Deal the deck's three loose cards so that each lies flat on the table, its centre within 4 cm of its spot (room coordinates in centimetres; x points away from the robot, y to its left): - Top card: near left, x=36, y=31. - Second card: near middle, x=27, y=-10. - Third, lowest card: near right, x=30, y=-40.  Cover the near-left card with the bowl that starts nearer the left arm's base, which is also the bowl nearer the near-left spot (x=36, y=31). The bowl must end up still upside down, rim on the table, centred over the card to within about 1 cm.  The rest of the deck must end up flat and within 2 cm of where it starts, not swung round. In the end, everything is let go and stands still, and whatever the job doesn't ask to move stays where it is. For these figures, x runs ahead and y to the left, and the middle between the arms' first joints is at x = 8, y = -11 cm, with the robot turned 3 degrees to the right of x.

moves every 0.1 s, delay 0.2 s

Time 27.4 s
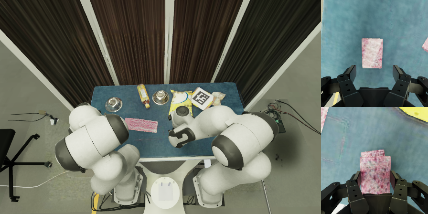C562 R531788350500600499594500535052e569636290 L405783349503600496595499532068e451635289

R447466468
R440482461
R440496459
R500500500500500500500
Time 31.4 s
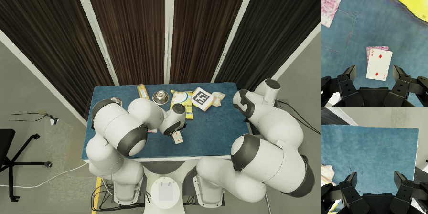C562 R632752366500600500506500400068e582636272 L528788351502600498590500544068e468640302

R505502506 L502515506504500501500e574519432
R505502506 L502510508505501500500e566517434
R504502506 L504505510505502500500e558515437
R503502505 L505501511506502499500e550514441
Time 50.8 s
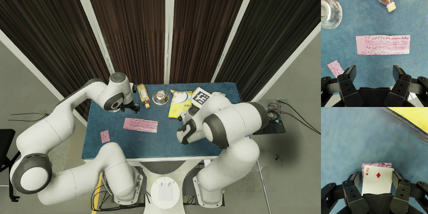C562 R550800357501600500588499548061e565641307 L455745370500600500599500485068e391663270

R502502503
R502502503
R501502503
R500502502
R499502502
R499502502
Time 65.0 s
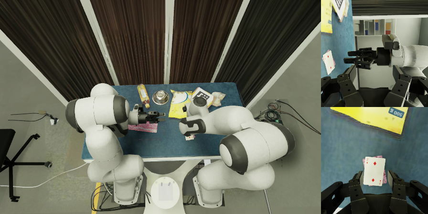C562 R552781360498600499597502525046e575635285 L510755365600499502499400499068e447644319

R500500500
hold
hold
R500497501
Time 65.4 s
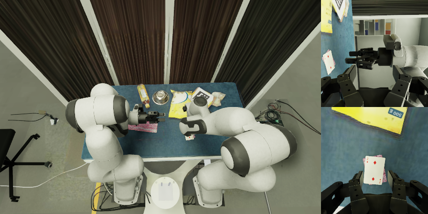C562 R552781360498600499597502525046e576635283 L510755365600499502499400499068e447644319

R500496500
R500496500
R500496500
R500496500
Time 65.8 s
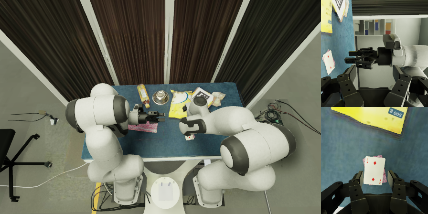C562 R552781360498600499597502525046e575635284 L510755365600499502499400499068e447644319

R500502496501501500515 L492501500
R500508493501503500515 L484501500
R500519487500504499512 L465501501
R500528481498506498500 L449500500
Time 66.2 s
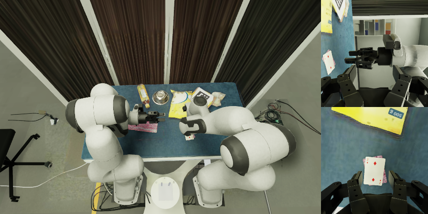C562 R552781361498600499597502525054e575635285 L510755365600499503499400499068e447644319

R499529480498507498500 L436499501
R499528483498507498500 L431499502
R498523488499506498500 L436500503
R498520492500506499500 L442501502
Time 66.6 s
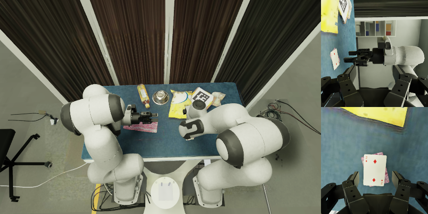C562 R552788357499600498598501520061e573636291 L496755365600500504500400499068e442644318

R498517495501504499500 L457503502498503499500
R498514496502503500500 L468505502498503499500
R497509496 L482506501497503499500
R497504496 L490506501497504499500
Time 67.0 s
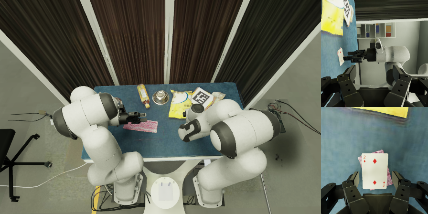C562 R553795356500600498599500516061e570638298 L480754365600501506501400497068e437644317

R497500496 L494506500497504499500
R497498497 L495505500497504499500
R496497497 L495505500497503499500
R497497497 L495505500497503499500
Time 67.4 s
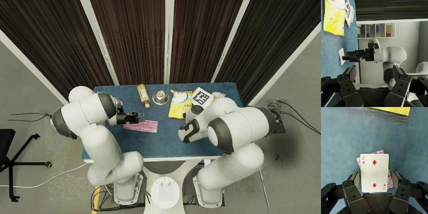C562 R553797355500600498599500515061e569639302 L477754365600501505501400498068e436645318

R497497496 L495505500497503499500
R498497496 L495505500497503499500
R498497497 L495505500497503499500
R498497497 L495504500498503499500
R498497497 L496504500498503500500
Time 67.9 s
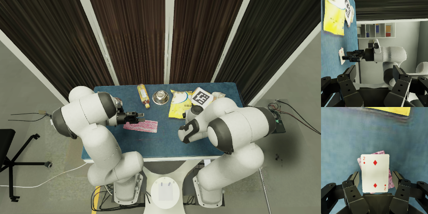C562 R552797356500600499599500515061e568639302 L477754365600500505500400498068e436645318

R498497497 L496504501
R498497497 L498502500
R498497497 L498501500
R499497497
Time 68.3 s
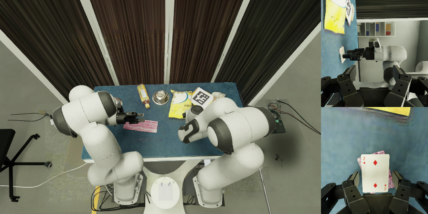C562 R552797355500600499599500515061e568639302 L477755365600500503500400499068e435646319

R500497497
R500497497
R500497498
R500498499
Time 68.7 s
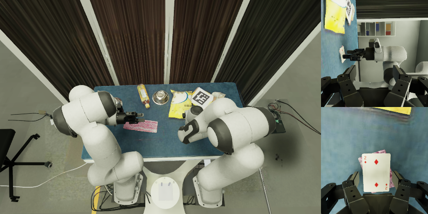C562 R552797355500600499599500514061e568639301 L477755365600500503500400499068e435646319

hold
hold
hold
hold
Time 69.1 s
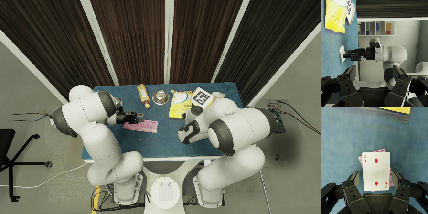C562 R552796355500600499599500514061e569638300 L476755365600500502500400500068e435646320

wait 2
R500502501
R501504501502500500500
R501506500
R501509499
R501511499
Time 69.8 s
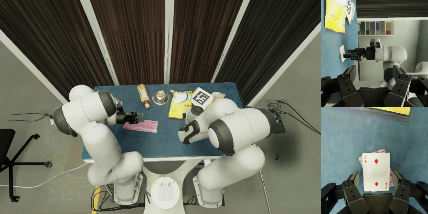C562 R552796355500600500599500514061e569638300 L476755365600500502500400500068e435646320

R501513500
R501513501
R501513501
R501513502
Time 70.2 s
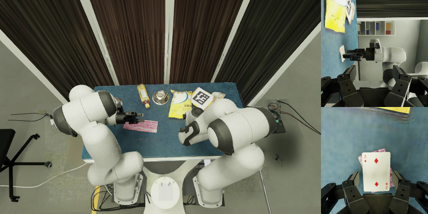C562 R552797354499600502599500514061e568639301 L476755365600500502500400500068e435646320

R501512502
R500510503
R501509503
R501508504
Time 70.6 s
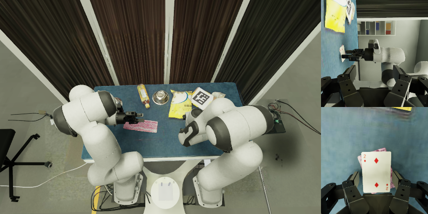C562 R552799354499600502599500514061e568639303 L476755365600500502500400500068e435646320

R501507504
R501507504
R501507504
R501507504
R501507504
R500506504
R500505504
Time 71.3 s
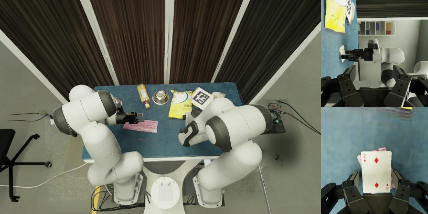C562 R552799354500600501599500514061e567640304 L476755365600500502500400500068e435646320

R500503504
R501502503
R501501502
R501501502
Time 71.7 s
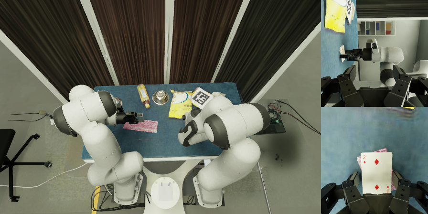C562 R552801354500600501599500514061e566641306 L476755365600500502500400500068e435646320

R501501502
R501501502
R501501502
R501501502
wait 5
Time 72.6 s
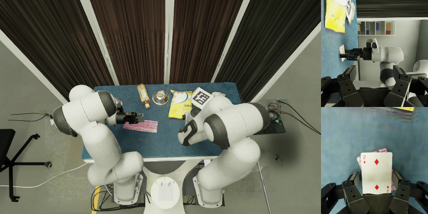C562 R552801355500600501599500514061e566641306 L476755365600500502500400500068e435646320

hold
R501499499
R501497499
R501497499499500500485
R501497499499500500485
R500500500500500500488
R500500500500500500494
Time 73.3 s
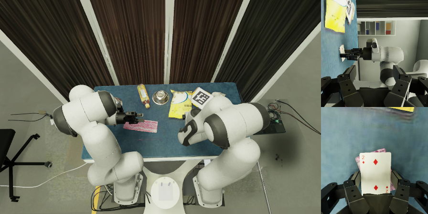C562 R551800355500600501599500514055e566641306 L476755365600500502500400500068e435646320

R500500500500500500494
R500499500500500500494
hold
R498495500
R497490500
R485488498
R474486495
R457487491
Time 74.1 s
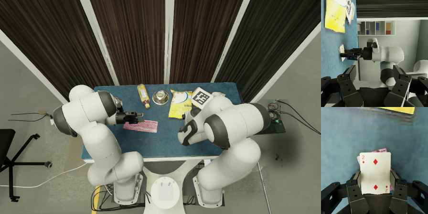C562 R551800356499600502599500514052e566641306 L476755365600500502500400500068e435646320

R445488488
R442491487
R443494488
R454498490
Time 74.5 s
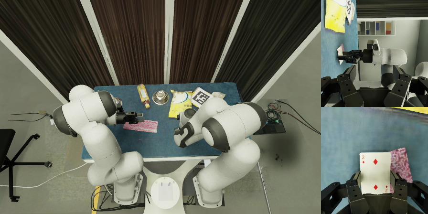C562 R540799354499600502599501514052e563641305 L476755365600500502500400500068e435646320

R464502493
R480503495499500498516
R490502498499500498516
R497499499499500498515
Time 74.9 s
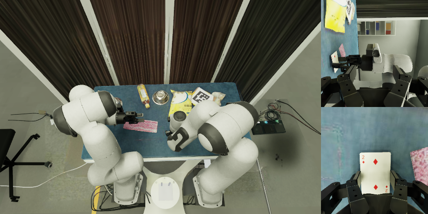C562 R526799350498600502599502514052e559641304 L476755365600500502500400500068e435646320

R499497500500501499506
R500496500
R500495500
R500495500
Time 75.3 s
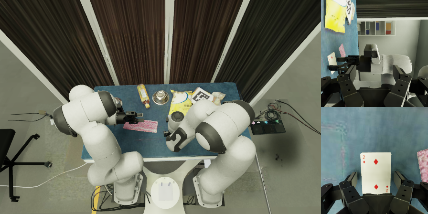C562 R524800350498600502599501514068e557642305 L476755365600500502500400500068e435646320

R500495500
R500495500
R500495500
R500495499
R501494499
R501494499
